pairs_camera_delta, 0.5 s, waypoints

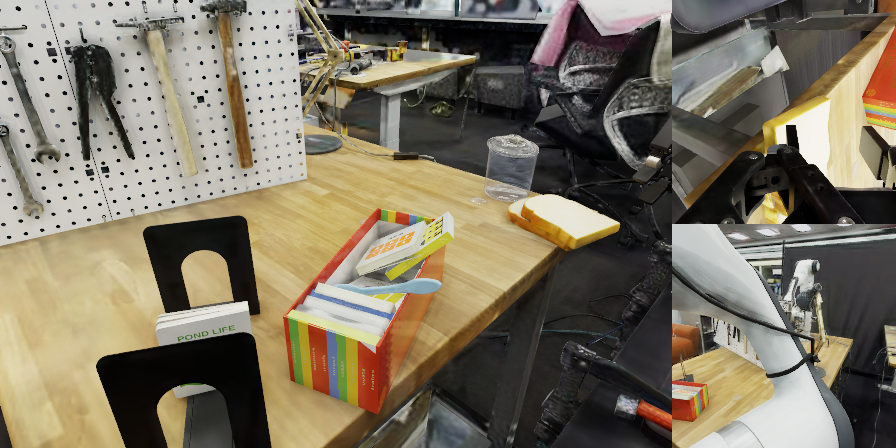R 481 -56 684, -70 71 2, -58 -55 -60, 50. Camera 393, -3 -87 -49

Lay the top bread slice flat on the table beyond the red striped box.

position x=+5 y=-1 z=+9 rotation rx=-0.7 ry=+0.4 rz=+1.6 grip=+1
